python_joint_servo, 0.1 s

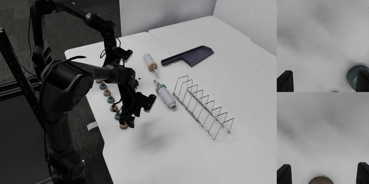R joints 28 100 -57 -14 52 89, 275 -179 77, 10 -13 -99, -75 -66 1, 54. L joints -29 107 -69 -2 56 21, 304 141 85, 1 -3 -100, -75 -67 1, 54. Camera 71 -662 747, 30 65 -70, 91 -42 0
right.servo_j([0.496, 1.753, -0.986, -0.246, 0.902, 1.555])
right.gripper.move(0.054)
left.servo_j([-0.503, 1.871, -1.200, -0.042, 0.978, 0.367])
left.gripper.move(0.054)

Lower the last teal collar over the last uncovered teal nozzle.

right.servo_j([0.483, 1.732, -1.008, -0.234, 0.935, 1.526])
right.gripper.move(0.055)
left.servo_j([-0.485, 1.887, -1.240, -0.023, 1.011, 0.388])
left.gripper.move(0.055)
